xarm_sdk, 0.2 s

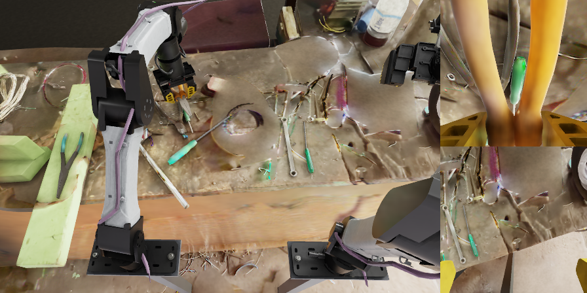R 257 -342 300, 43 -11 -90, -25 -97 0, 94. L 427 153 76, -14 -5 -99, 40 -91 -1, 39. Camera -120 -2 710, 51 5 -86, 2 -100 -4
right.set_servo_cartesian([256.6, -341.9, 300.3, 179.7, -26.2, -14.3])
right.set_gripper_position(846)
left.set_servo_cartesian([427.3, 152.9, 75.6, -179.7, 8.5, 23.9])
left.set_gripper_position(353)

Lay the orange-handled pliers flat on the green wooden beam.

right.set_servo_cartesian([256.5, -341.9, 300.6, 179.7, -26.2, -14.2])
right.set_gripper_position(850)
left.set_servo_cartesian([427.4, 163.5, 75.2, -179.5, 7.9, 23.1])
left.set_gripper_position(0)
